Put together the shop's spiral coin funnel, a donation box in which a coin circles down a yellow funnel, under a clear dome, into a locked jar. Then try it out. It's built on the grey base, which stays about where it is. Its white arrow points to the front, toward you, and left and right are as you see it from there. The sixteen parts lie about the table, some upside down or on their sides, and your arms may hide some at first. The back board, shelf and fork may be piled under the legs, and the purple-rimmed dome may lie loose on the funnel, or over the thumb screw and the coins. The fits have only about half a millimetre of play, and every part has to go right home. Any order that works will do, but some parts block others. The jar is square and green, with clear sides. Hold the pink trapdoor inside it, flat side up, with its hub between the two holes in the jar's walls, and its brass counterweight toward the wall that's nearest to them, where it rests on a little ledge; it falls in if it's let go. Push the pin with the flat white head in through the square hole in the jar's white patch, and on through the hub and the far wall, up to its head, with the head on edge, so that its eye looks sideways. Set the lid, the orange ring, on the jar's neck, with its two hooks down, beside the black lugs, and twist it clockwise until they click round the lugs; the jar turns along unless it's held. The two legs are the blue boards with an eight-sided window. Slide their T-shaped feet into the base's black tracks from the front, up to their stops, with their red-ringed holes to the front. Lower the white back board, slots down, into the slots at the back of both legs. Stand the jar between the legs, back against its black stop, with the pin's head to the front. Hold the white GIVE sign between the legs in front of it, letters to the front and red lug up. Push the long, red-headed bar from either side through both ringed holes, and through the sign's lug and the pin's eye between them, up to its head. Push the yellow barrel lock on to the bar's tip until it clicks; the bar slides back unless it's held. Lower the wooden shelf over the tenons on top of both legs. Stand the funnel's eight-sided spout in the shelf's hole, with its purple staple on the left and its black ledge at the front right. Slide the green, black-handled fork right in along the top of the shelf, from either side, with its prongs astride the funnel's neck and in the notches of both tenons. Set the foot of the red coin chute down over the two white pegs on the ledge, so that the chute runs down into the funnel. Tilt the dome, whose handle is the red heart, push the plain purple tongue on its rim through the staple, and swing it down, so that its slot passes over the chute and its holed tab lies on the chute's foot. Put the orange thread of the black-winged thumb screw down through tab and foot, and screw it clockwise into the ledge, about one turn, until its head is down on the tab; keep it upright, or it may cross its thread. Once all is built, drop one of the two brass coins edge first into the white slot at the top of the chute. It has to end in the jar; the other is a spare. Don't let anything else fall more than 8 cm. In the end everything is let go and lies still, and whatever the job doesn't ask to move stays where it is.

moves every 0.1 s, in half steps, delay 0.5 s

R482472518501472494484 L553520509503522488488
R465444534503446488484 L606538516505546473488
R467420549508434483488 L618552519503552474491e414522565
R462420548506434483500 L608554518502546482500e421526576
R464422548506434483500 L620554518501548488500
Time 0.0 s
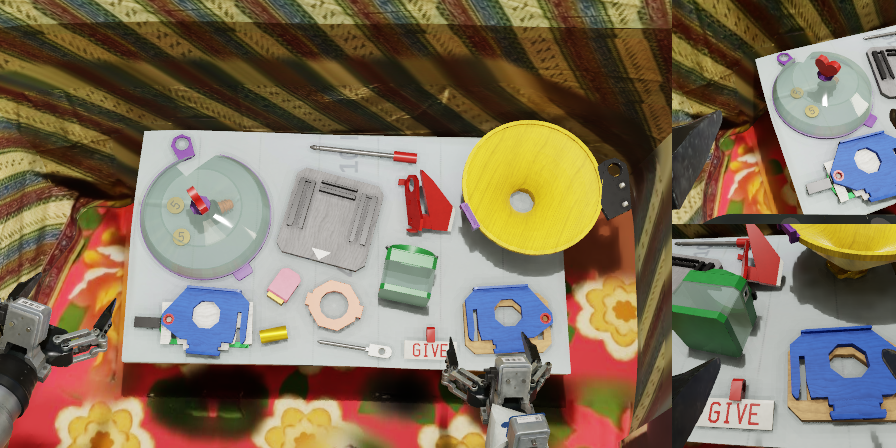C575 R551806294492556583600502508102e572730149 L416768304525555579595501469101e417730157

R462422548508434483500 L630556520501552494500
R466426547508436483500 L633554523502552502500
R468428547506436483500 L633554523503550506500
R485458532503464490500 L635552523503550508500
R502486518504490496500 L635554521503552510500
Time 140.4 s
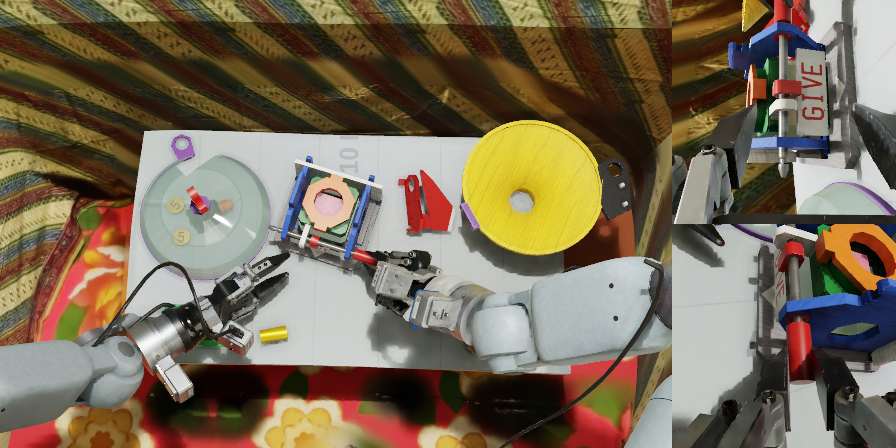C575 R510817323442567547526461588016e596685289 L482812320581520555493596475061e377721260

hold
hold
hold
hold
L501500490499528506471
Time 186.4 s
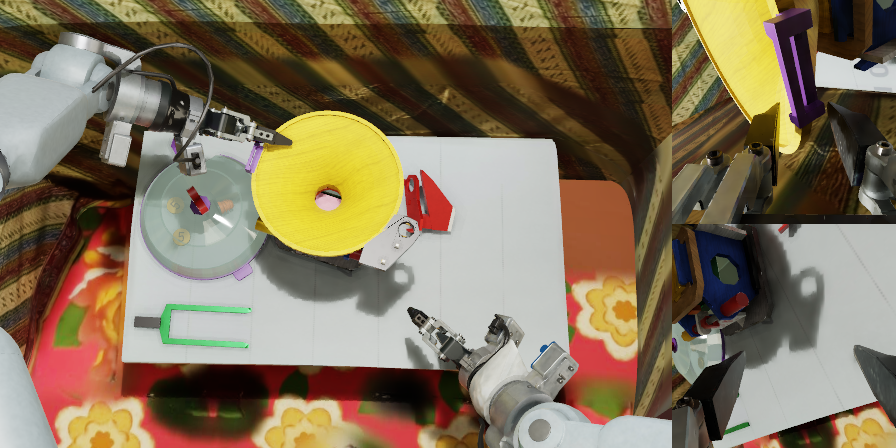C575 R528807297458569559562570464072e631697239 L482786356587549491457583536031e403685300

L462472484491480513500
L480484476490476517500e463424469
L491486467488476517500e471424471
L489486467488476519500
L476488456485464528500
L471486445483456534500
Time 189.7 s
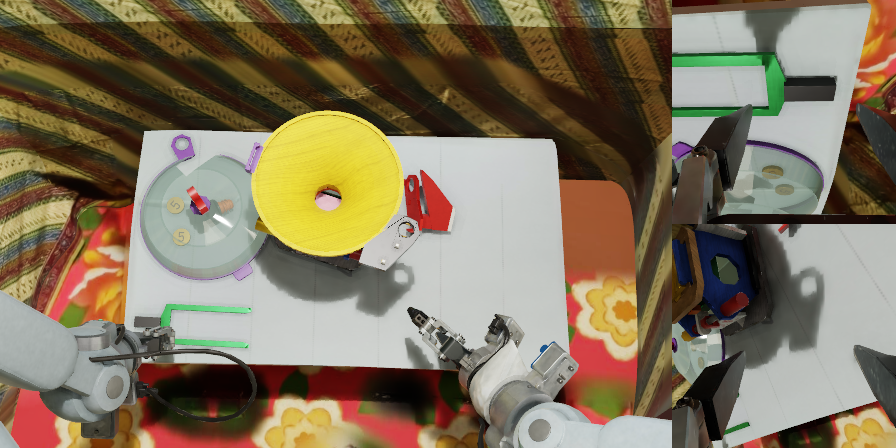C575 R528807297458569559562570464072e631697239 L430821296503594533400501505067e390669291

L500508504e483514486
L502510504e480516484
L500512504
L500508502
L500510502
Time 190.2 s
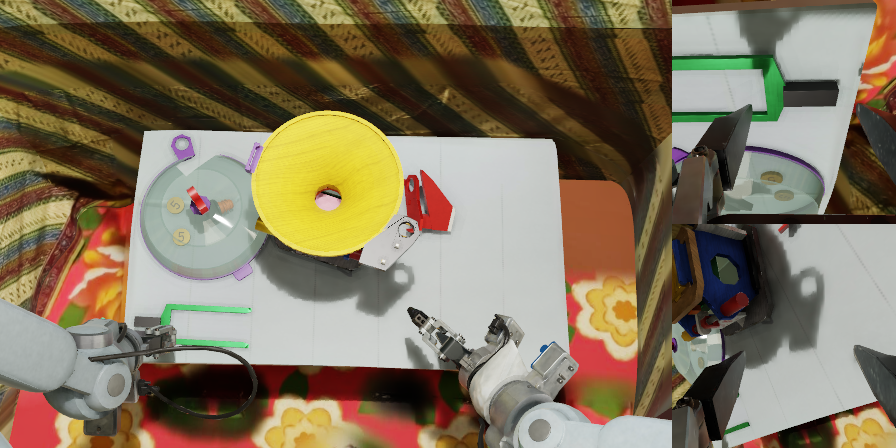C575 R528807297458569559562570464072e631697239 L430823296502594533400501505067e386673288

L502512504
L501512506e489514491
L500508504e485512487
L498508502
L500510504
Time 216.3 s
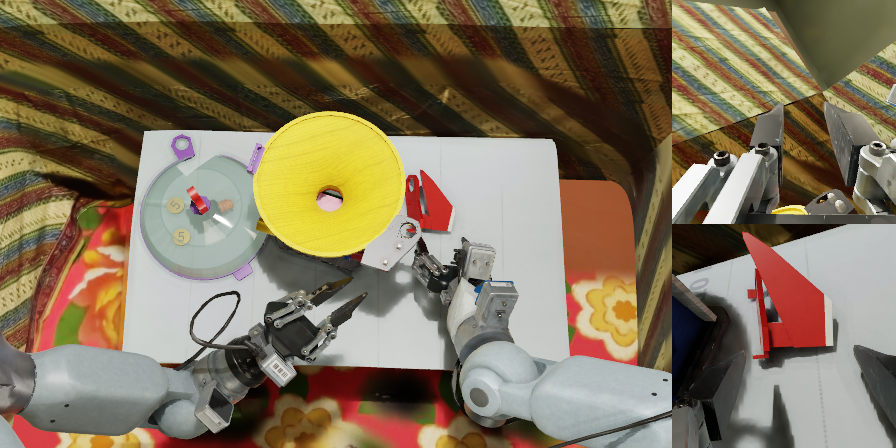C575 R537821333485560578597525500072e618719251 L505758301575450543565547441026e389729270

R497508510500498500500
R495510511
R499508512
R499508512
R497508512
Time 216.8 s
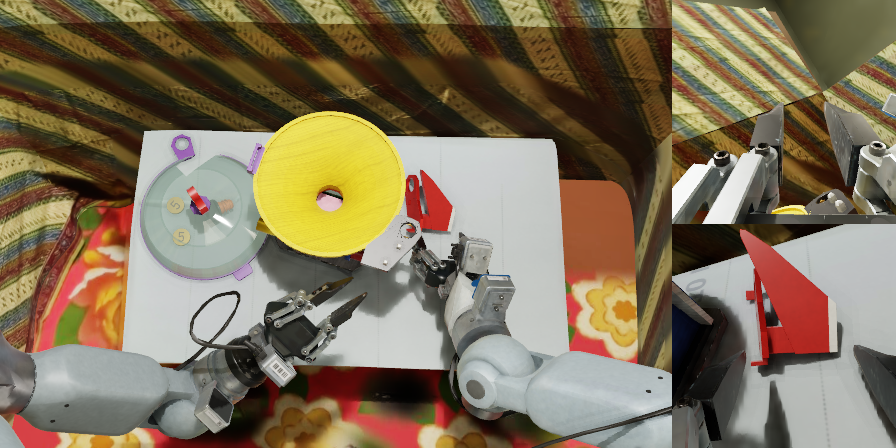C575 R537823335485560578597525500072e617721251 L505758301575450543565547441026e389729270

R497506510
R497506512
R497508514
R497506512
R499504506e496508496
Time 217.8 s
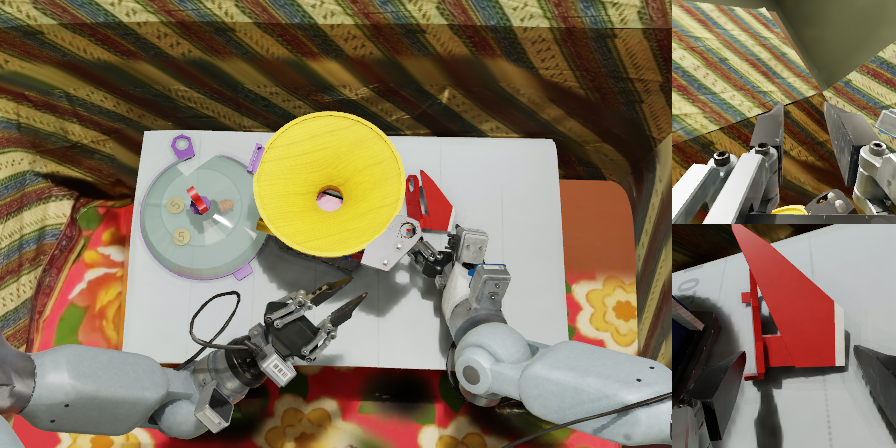C575 R536827339484560578597525501072e615723253 L505758301575450543565547441026e389729270

R498500500500500500471
R500500500500500500471
R500500500500500500480
R500500500500500500486
R500500500500500500486
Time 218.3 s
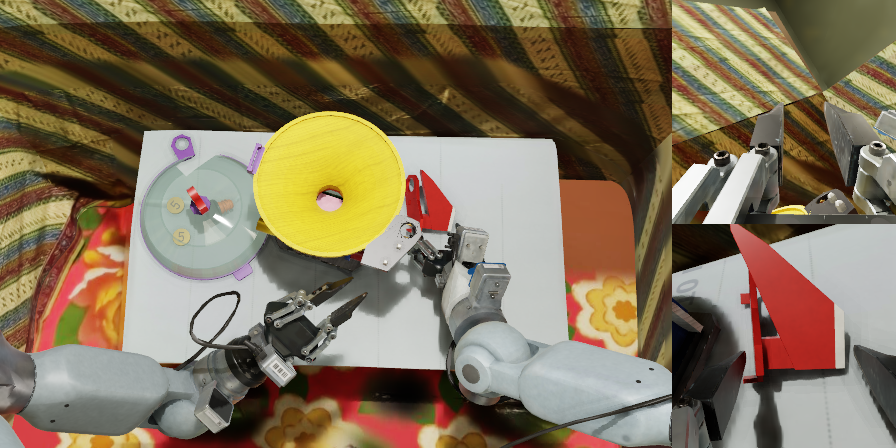C575 R536827339484560578597525501072e615724252 L505758301575450543565547441026e389729270

R500500500500500500486
R507480489
R512460479
R521448464
R522446454
R513468467
R501486488
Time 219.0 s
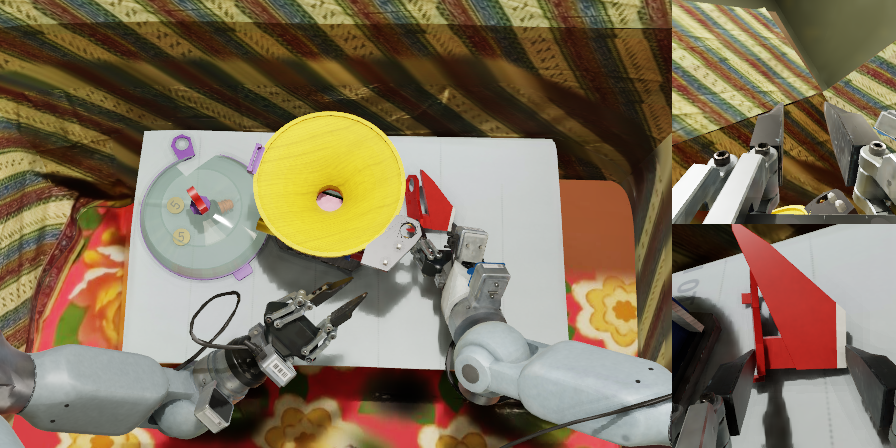C575 R536826339484560578597525501058e615723251 L505758301575450543565547441026e389729270

R496494500
hold
hold
hold
hold
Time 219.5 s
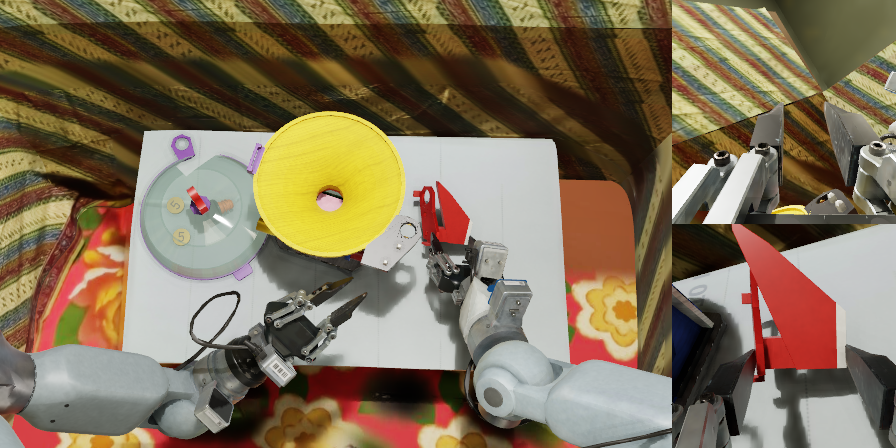C575 R540817332484560578597525501058e622716246 L505758301575450543565547441026e389729270

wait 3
R494492460501500528490
R486484421500500558490
R496492414497500553490
R494492438498500538490e518494436
R489488453499500534490e511502445
R497494452499502532490
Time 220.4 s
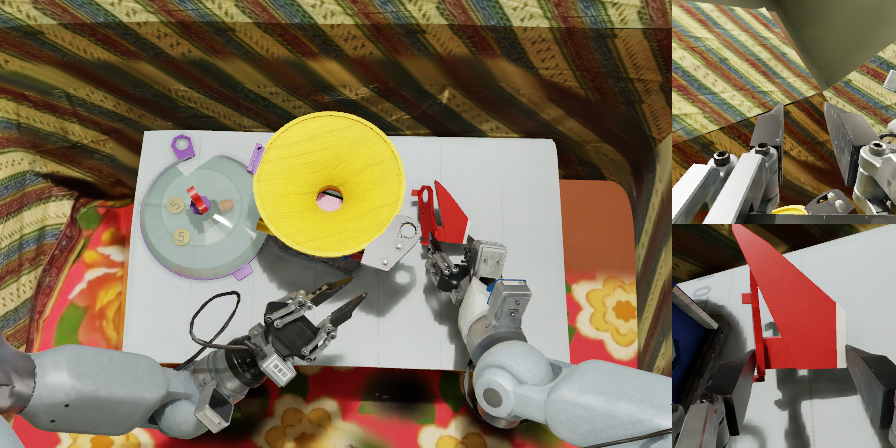C575 R539816331481559579596529502058e623716244 L505758301575450543565547441026e389729270

R499492452499502534490
R497490450499500534490
R497490452499500534490
R497490452499502536490e500510458
R494474440497502551490e497512450
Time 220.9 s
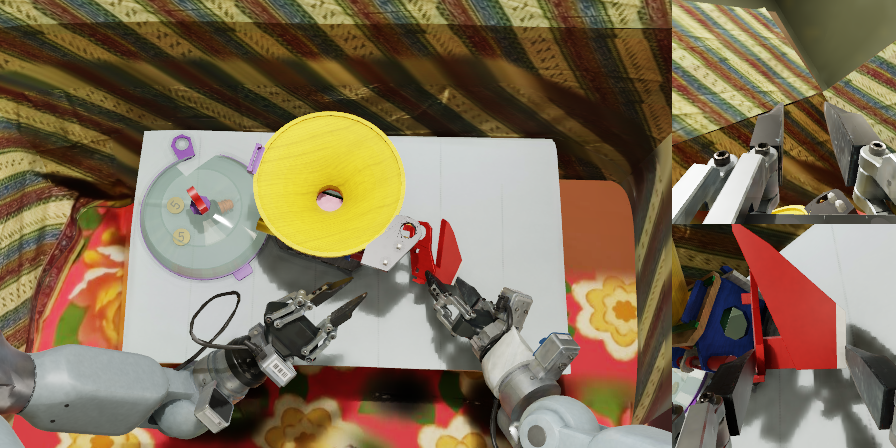C575 R535812314458547578576565501058e628712229 L505758301575450543565547441026e389729270

R491458431496502563490
R492440438496502565490
R491430451494502563490
R489408469494504563490
R488394479494504563490
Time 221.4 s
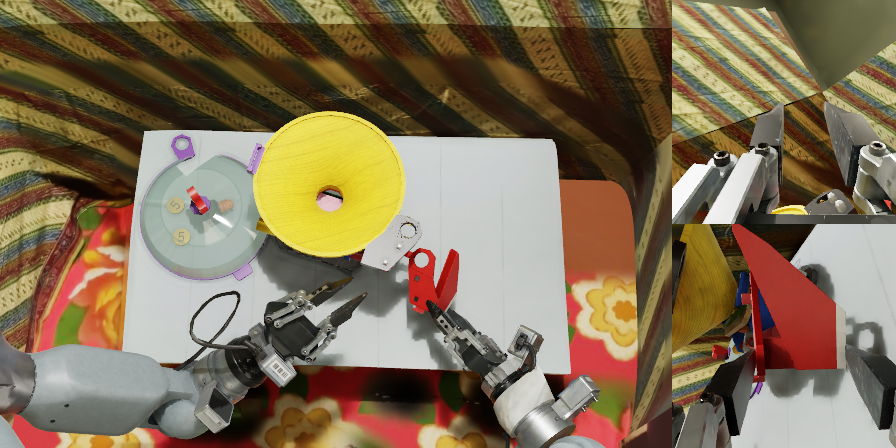C575 R532806302445529578548588501058e629713221 L505758301575450543565547441026e389729270

R485376485492504567490
R487370487493506569490e499498470
R479364492493504571490e495506466
R474362497491502571490
R459390512491498557490
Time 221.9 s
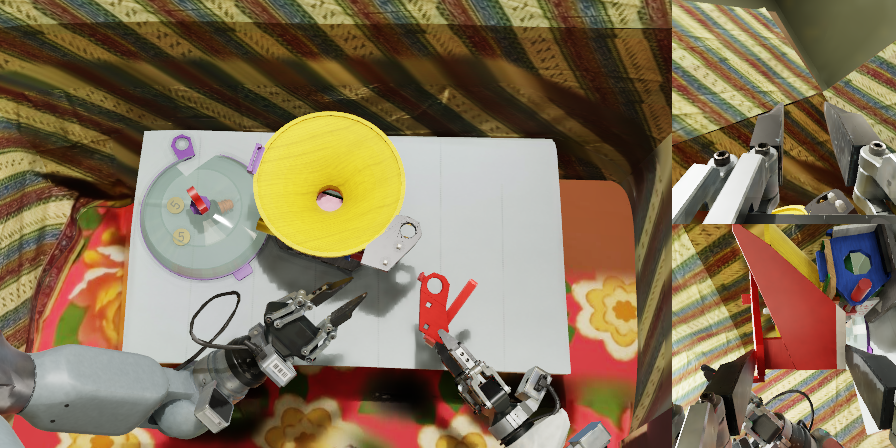C575 R530785290439498579492600496058e629714214 L505758301575450543565547441026e389729270

R448424523494494541490
R426462547496486522490
R412488565497480510490e469560509
R448494545500488504490e478540500
R490496519
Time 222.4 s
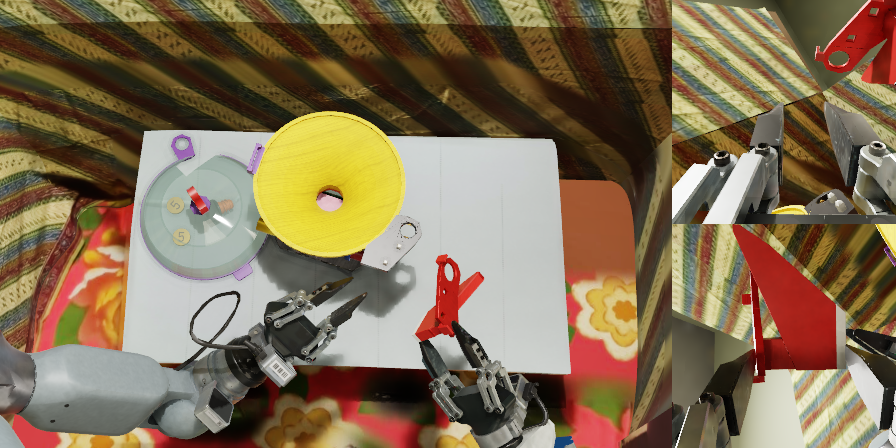C575 R526753288451471582437577490058e628715209 L505758301575450543565547441026e389729270

hold
hold
hold
L502496502
L506494503
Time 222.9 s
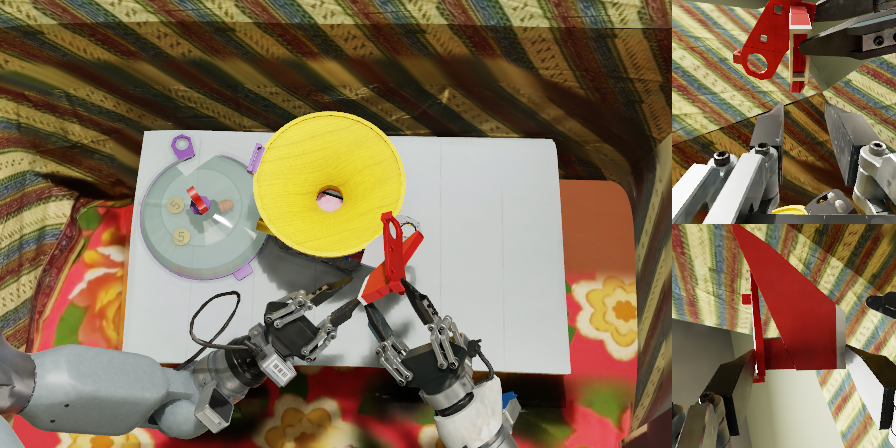C575 R511745298447466578428566480058e623725211 L505758301575450543565547441026e389729270

L509490505e490504483
L511488507e488506477
L507488505
L509490505
L509490505
L511488505500500502500e493502489
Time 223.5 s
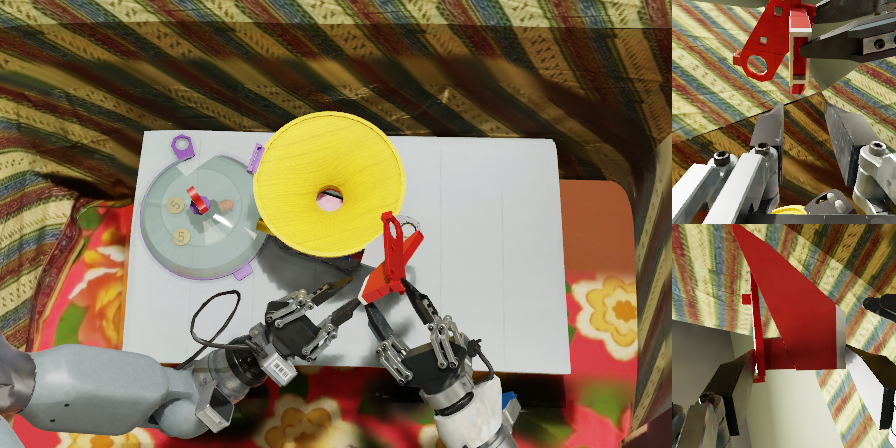C575 R511746298447466578428566480058e623725211 L506758302576451543565547440026e389729270

L511488505e493504487
L507488507
L509490505
L509490505
L511488507
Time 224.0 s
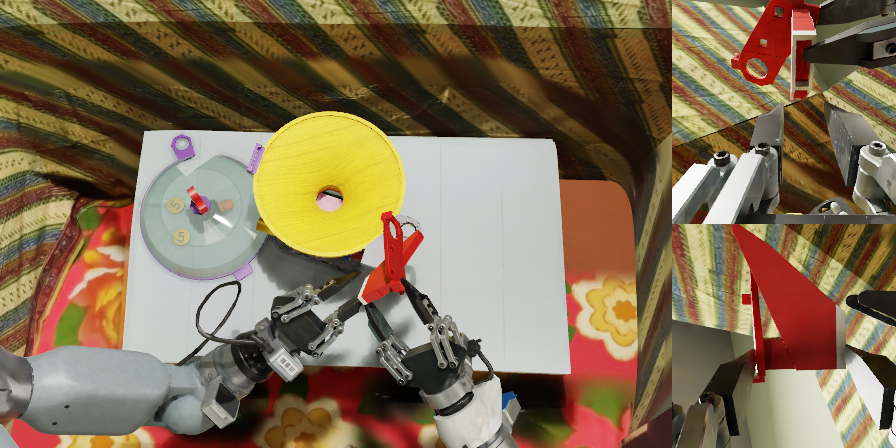C575 R511746298447466578428566480058e623725211 L508756303576451543565548440026e388730268

L513488505
L513488505
L513488505e502506496
L513488507e502506496
L509490507
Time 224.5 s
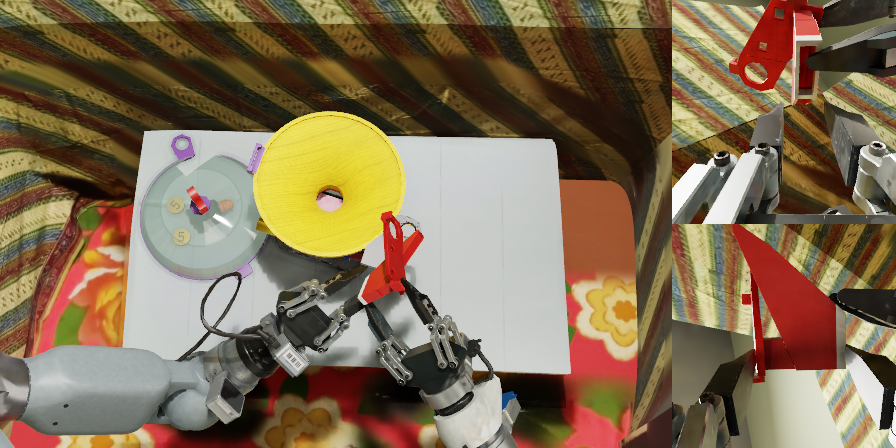C575 R511746298447466578428566480058e623725211 L510754304576452543564548441026e387730266

L511492505
L513490505
L513488505
L508492503
L504494502
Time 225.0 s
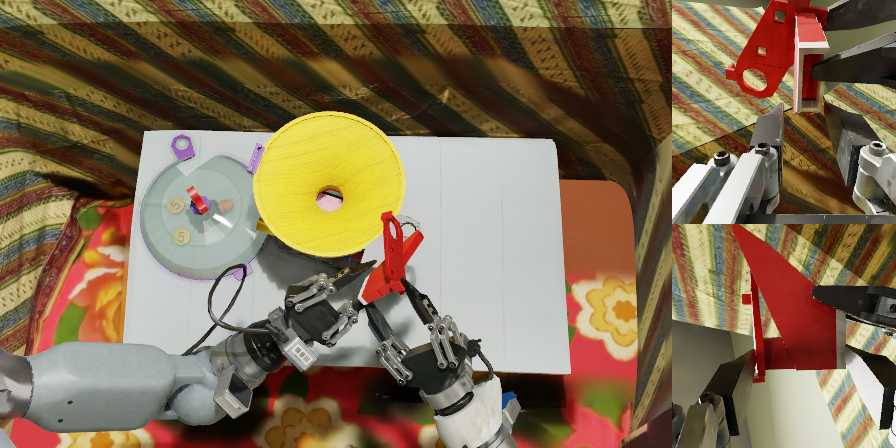C575 R511746298447466578428566480058e623725211 L512752306576451543564548441026e388731267

L502496502
L502496502
L502496500
L502496500
L502496500
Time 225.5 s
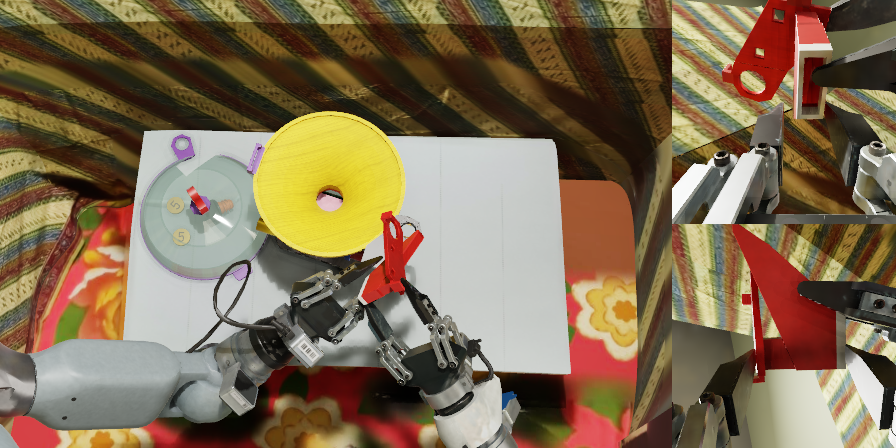C575 R511746298447466578428566480058e623725211 L514752306576451543564548441026e388731267

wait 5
L500500500500500500474
L498500502500500500474
L498500502500500500484
L496500502500500500488
L496500502500500500488
L496500502500500500488
hold
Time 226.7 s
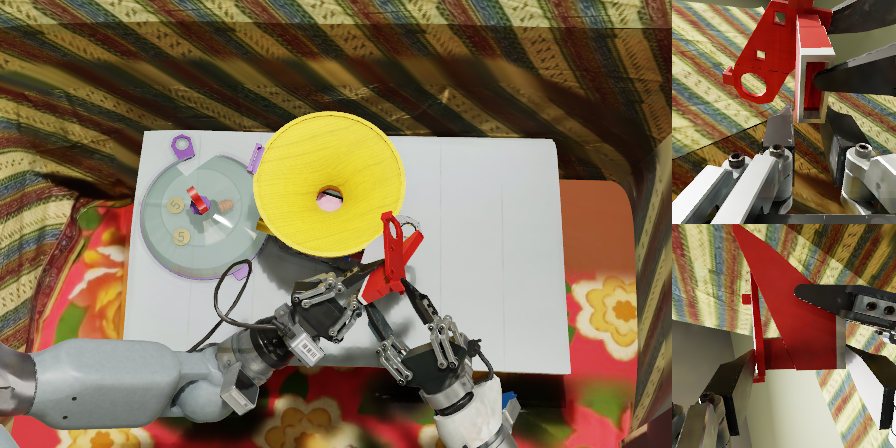C575 R511746298447466578428566480058e623725211 L514751306576451543565548441014e389731267

hold
hold
hold
R502500500500500500514
R502500500500500500512
R502502500500500500510
R500502500
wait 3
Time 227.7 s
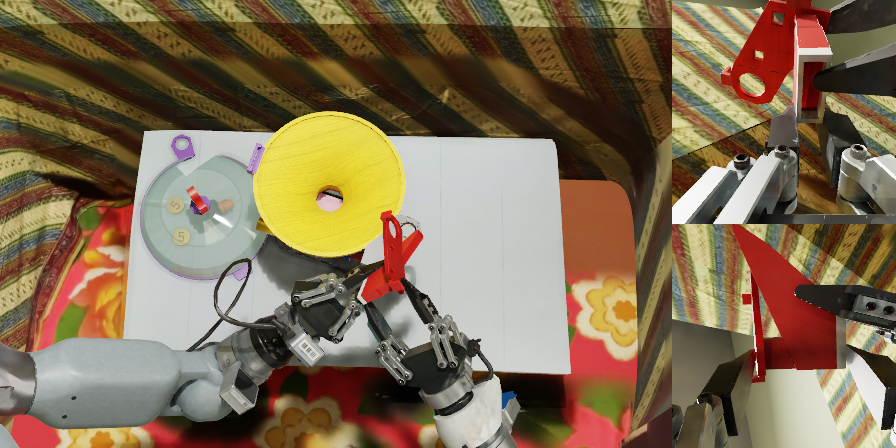C575 R511745298447466578428566480063e623725211 L514751307576451543564548440013e388731267

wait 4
R518512474
R535522448
R544536456499504486460 L500500502
R542534478502508476460
R543530510506512457465 L509512507507506509490
R543530532509516443484 L515522513514512517490
R544524544510518439494e519452492 L511524527530528537490
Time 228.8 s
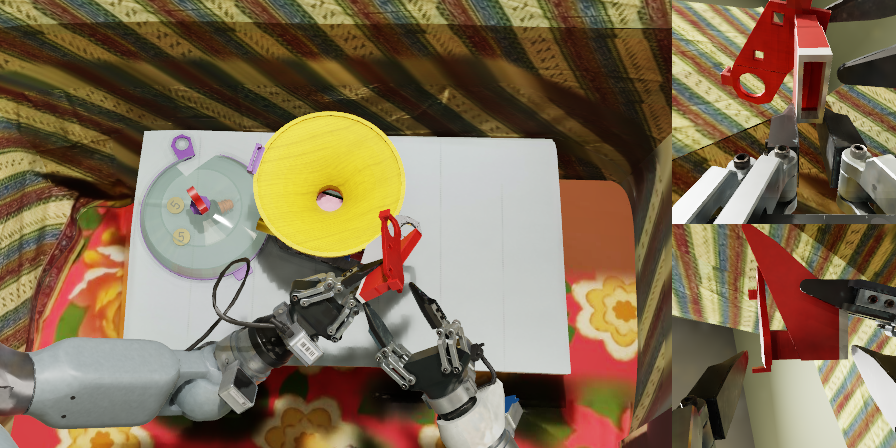C575 R513746295448465578427566481069e624724210 L514751307576451543564548441013e388730268

R538520543510518441500e515460490 L507526533544544556490
R540522542510518441500 L492514547543536554490e482388562
R540522542510516441500 L496508537536526545490e493402553
R525508526507510467500 L496510520531522545490
R507494509503502492500 L494508523531520549490
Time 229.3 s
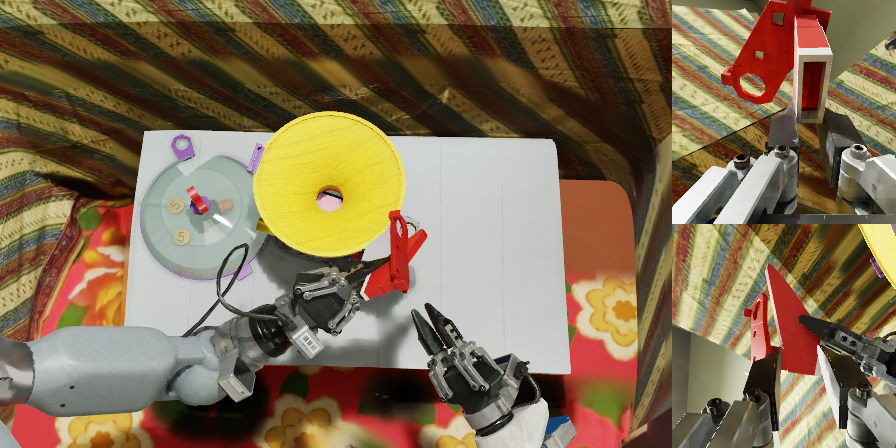C575 R524757295446482582454588490025e629713208 L517754307584456533554558439013e388727270

R498496500 L494500525533516553490
L496498520536516557490
L496496517536514561490e502382520
L498496516538512565490e516378523
L497496510539512569490
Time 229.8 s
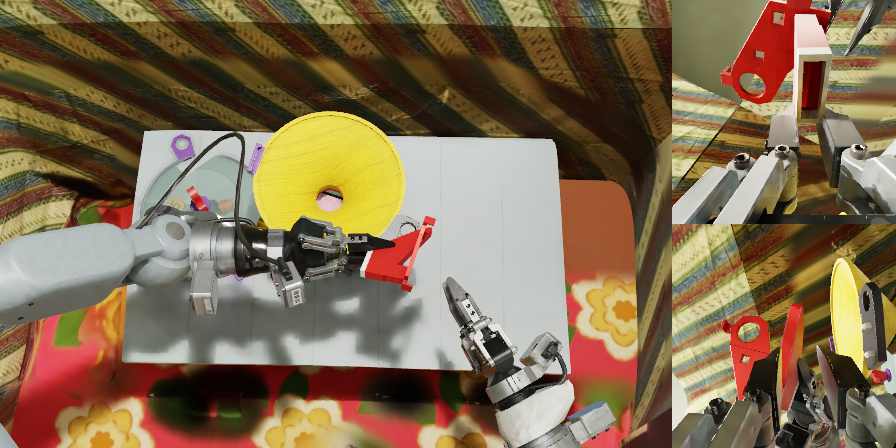C575 R531763304453498588494600499025e631706208 L518760314600496498503589455013e384703282

L497494508539510567490
L499494508536508563490
L497496506534506561490
L497498506534506559490
L497498508534508559490
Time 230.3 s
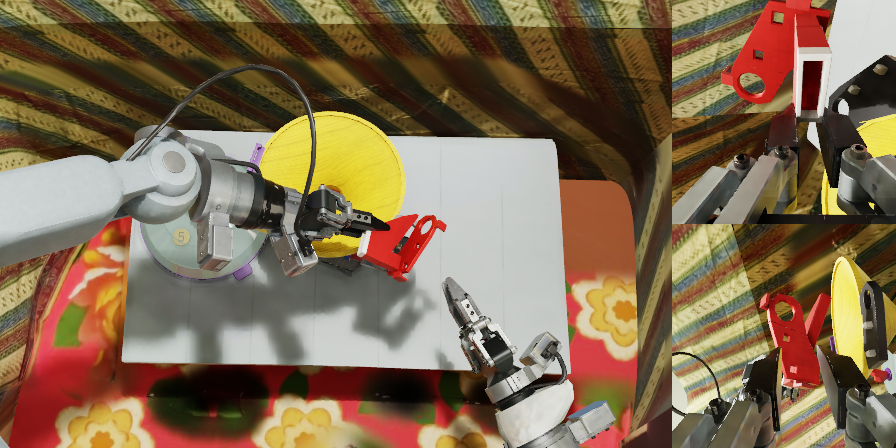C575 R531763304452498588494600500025e631706208 L516763320585553495447584486013e385677287

L499506506525506546490
L501514506519504530490
L497528506510500515490
L498536504503500506490
L494526505
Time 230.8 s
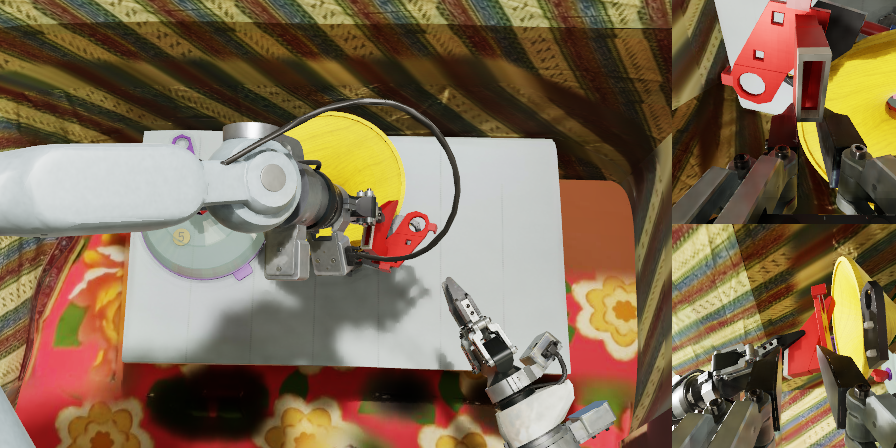C575 R531763304452497588494600500025e631706208 L515766323542590515409541510013e403655296

L496510500
hold
hold
L498500502
L496502504
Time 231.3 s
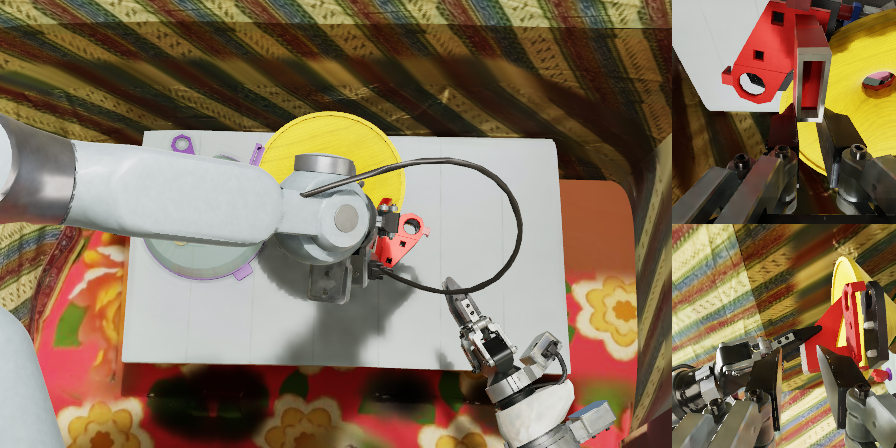C575 R531763304452497588494600500025e631706208 L515771324525594524404521516013e420649301

L496504502
L494504503
L496502502
hold
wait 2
L500502500
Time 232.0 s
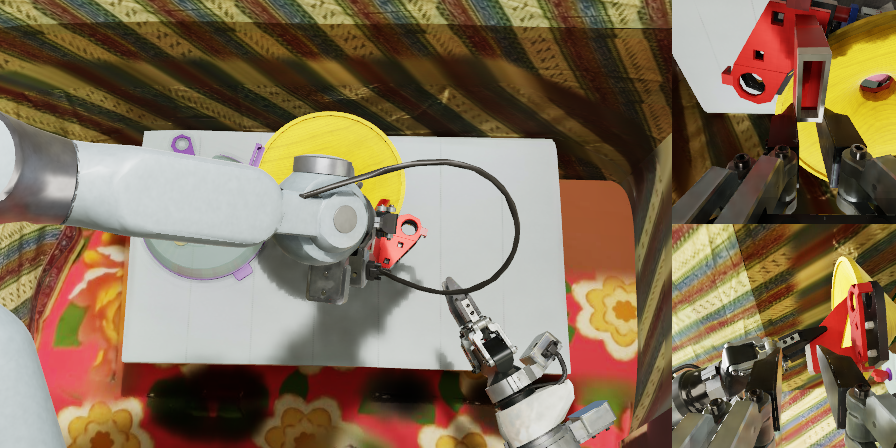C575 R531762304452497588494600500025e631706208 L515772324525594524404521516013e420650302

L500504500
L500508500
L500508500
L500510500
L500510500
L498510500
L498510500
L500506500e498516504
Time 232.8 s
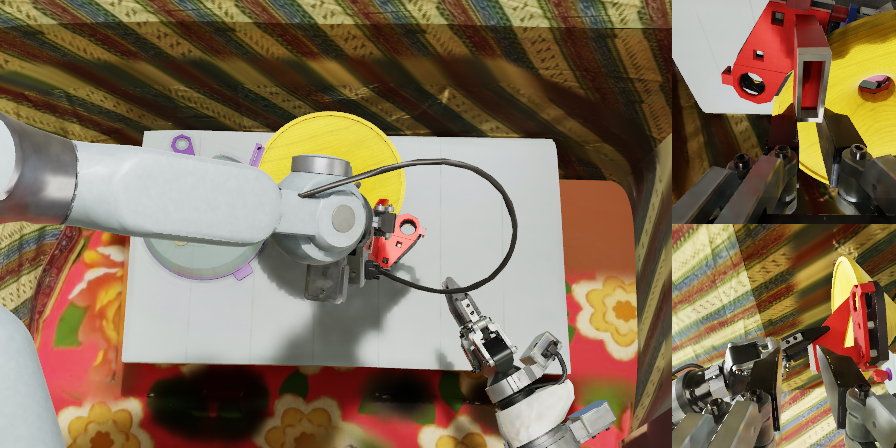C575 R531762304452497588494600500025e631706208 L514773324525594524404521515013e420651302

Le498514504
hold
hold
hold
L498500502500498502514
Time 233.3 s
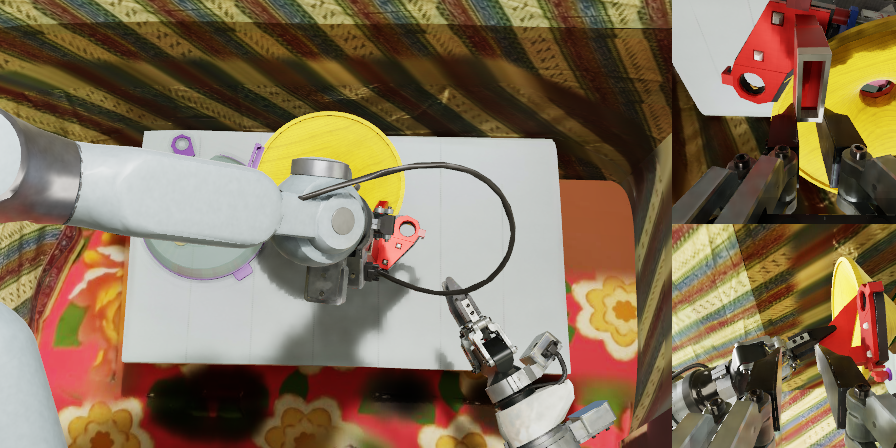C575 R531762304452497588494600500025e631706208 L514775324525594524404522516013e420652302

L498500502500500502514
L500500500500500500512
L502500496
L502500498
L502500496
L502500496
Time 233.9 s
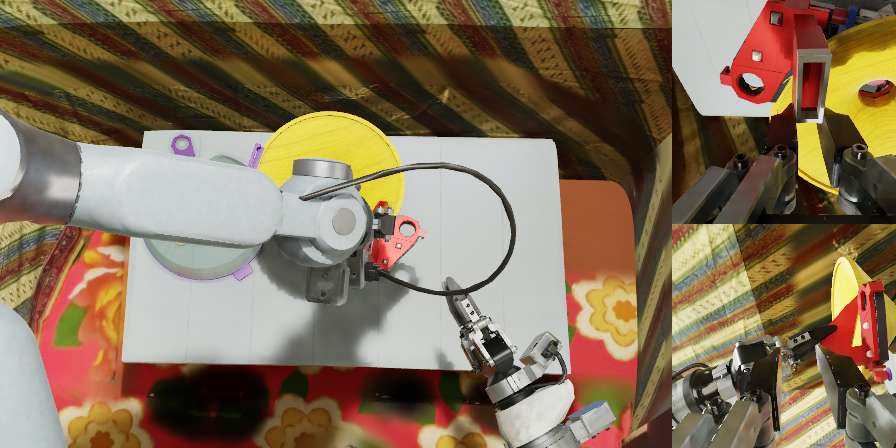C575 R531762304452497588494600500025e631706208 L514775325524594524403521515018e420653303

L502500496
L502500496
hold
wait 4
L493474493
L487448487
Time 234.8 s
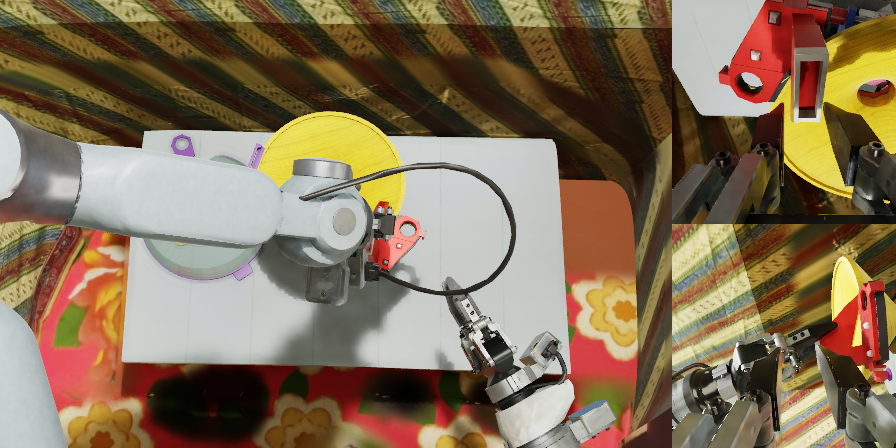C575 R531762304452497588494600500025e631706208 L514775324524594524403521515025e419653302

L467432495500490502500
L446434505500480504500
L428450519502472504500
L418468524503468506500
L398504526501464510500
L388528531501464510500
L380556530499464510500
L382570529501466510500
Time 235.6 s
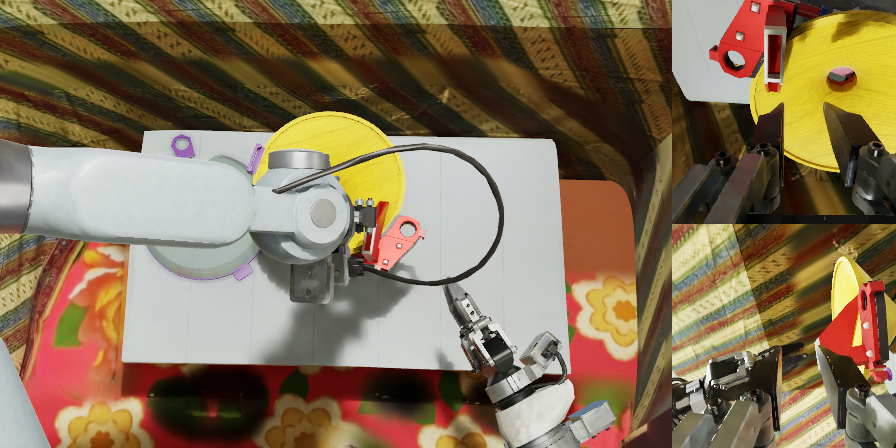C575 R531762304452497588494600500025e631706208 L505763324519595526402519505025e412646297

L392582527501468512500
L404586525499470512500
L418594522499474510500
L426600521501474510500
L431608517501474512500
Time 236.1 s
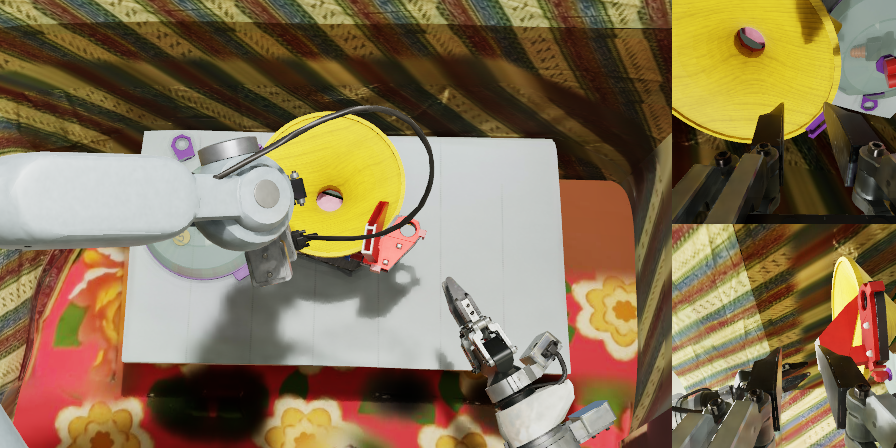C575 R531762304452497588494600500025e631706208 L479768333503595531404512474025e402647292

L433610519501474512500
L459568510501486508500
L484524504
L502500504
L502500504
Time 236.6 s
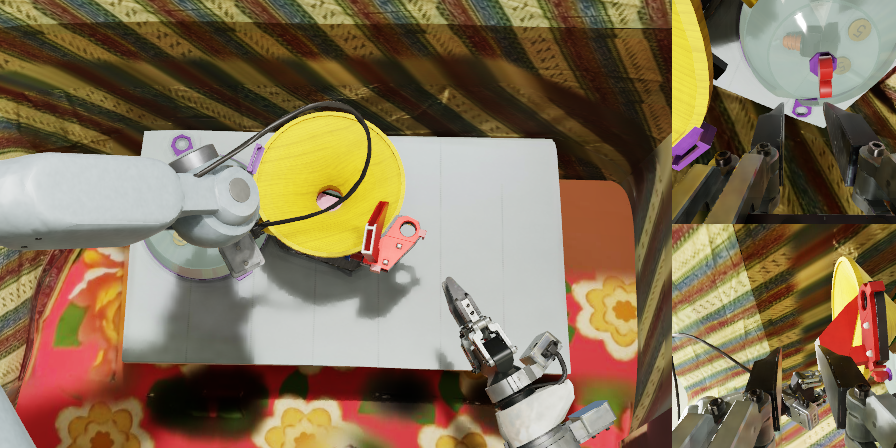C575 R531762304452497588494600500025e631706208 L457791339487594531413504451025e401658296

L502500504
hold
hold
hold
hold
hold
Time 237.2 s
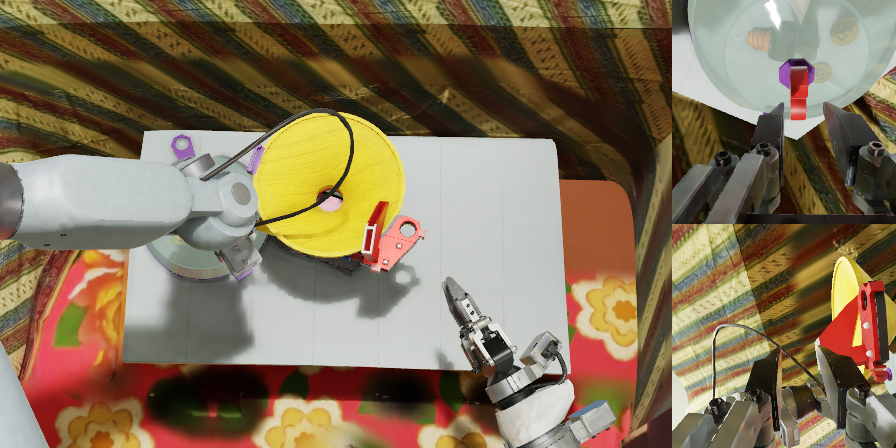C575 R531762304452497588494600500025e631706208 L450803341480593530417500444025e404667300

hold
L498504502
L498508504
L496512504
L498508500
L496508500
L496512502
L494514503
L496510500
L496508500
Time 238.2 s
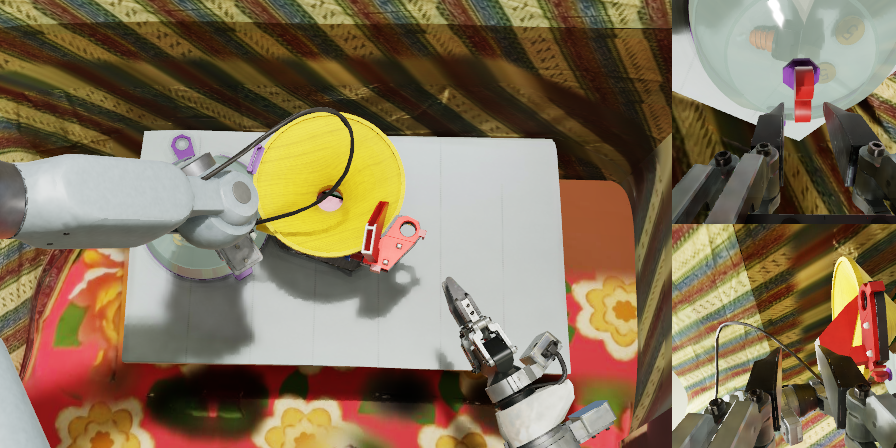C575 R531762304452497588494600500025e631706208 L450804342480593530417500444025e405668300

L496510500
L494514503
L494510501
L494510501e492512497
L496512500e492514499
